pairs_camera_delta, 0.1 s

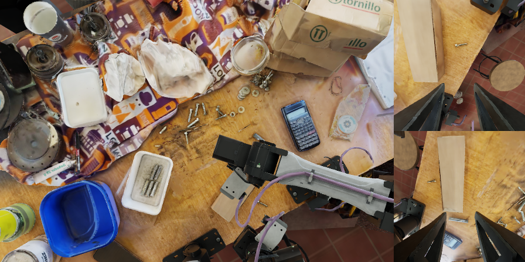R 139 111 799, 1 28 96, -81 -56 17, 49. L 164 298 811, 11 -12 99, 81 58 -2, 49. Camera 948, 0 -4 -100

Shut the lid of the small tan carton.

done
